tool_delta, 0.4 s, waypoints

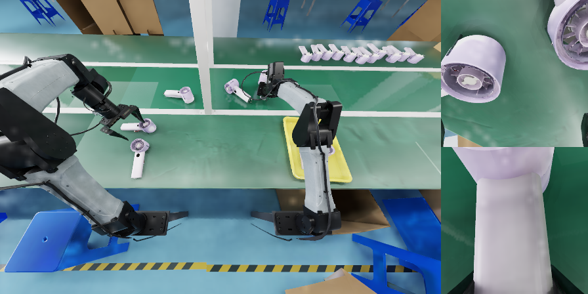R 268 512 627, 8 69 72, 98 6 -17, 41. L -365 445 300, 29 95 -13, 43 -1 90, 97. Camera 550, 2 90 44, 100 -2 0

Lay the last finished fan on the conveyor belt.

R488498518502501499459 L500500500500500500501
